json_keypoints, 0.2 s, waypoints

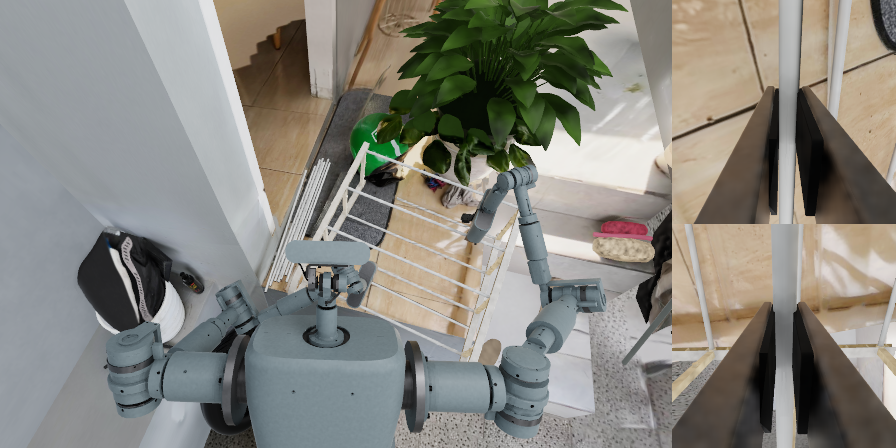R 520 -451 233, 0 1 -100, 91 -41 0, 7. L 423 -117 65, 45 -18 -88, 79 -38 48, 8. Camera -128 -29 1364, 52 2 -86, 4 -100 -1
{"right": {"points": [520.3, -453.1, 353.0, 508.1, -445.8, 233.1, 532.8, -457.0, 233.0]}, "left": {"points": [368.8, -95.1, 170.1, 433.7, -121.9, 71.8, 411.5, -111.2, 58.3]}}

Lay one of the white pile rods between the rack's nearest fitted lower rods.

{"right": {"points": [520.2, -452.5, 353.2, 510.8, -447.2, 233.2, 529.1, -455.3, 233.1]}, "left": {"points": [369.8, -94.5, 150.5, 430.6, -120.3, 49.8, 414.7, -112.8, 40.3]}}
